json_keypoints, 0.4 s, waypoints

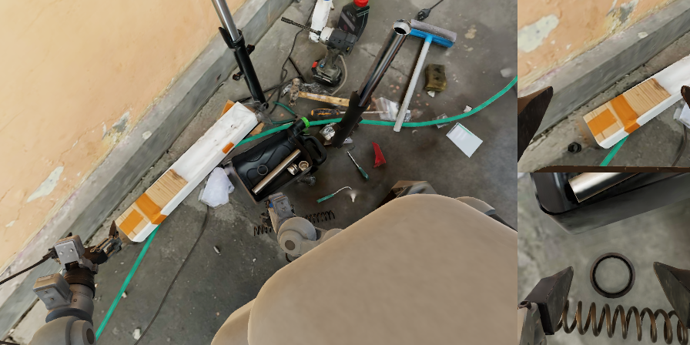R 275 -105 56, 42 -8 -91, -18 -98 0, 69. L 413 329 380, 77 -22 -60, -26 -97 2, 101. Camera 111 51 1205, 25 -15 -96, -51 -86 0
{"right": {"points": [225.3, -95.5, 164.6, 283.5, -60.6, 56.0, 267.3, -148.5, 55.9]}, "left": {"points": [320.6, 355.3, 451.8, 397.6, 270.4, 381.5, 429.0, 387.7, 379.1]}}

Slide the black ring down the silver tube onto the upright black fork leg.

{"right": {"points": [219.3, -95.2, 123.6, 277.0, -60.6, 14.7, 261.2, -148.1, 14.9]}}
